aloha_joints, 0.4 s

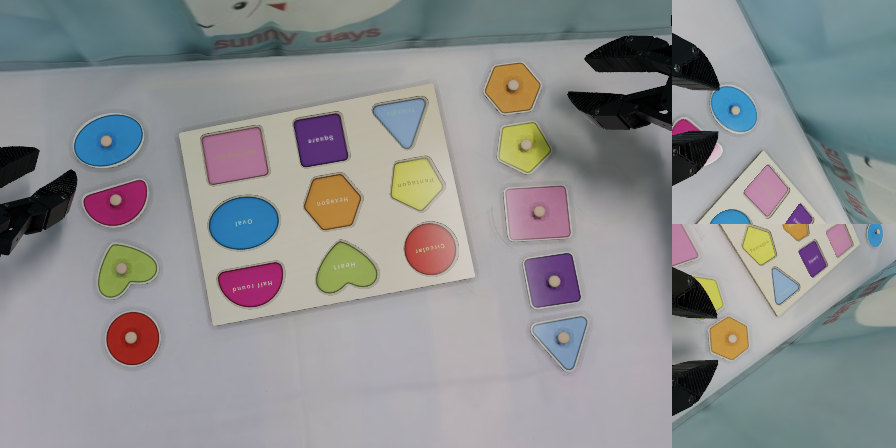R joints -10 -62 39 -96 -33 18 27, 412 -272 107, 38 52 -77, 81 -58 0, 37. L joints 10 50 -11 -105 24 34 -24, 406 290 104, 50 -41 -76, -64 -77 0, 37. Camera 157 34 952, 18 -3 -98, -16 -99 0
[0.181, 0.868, -0.196, -1.838, 0.423, 0.588, -0.422, 0.35, -0.172, -1.090, 0.679, -1.681, -0.575, 0.320, 0.474, 0.35]

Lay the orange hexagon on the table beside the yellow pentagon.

done
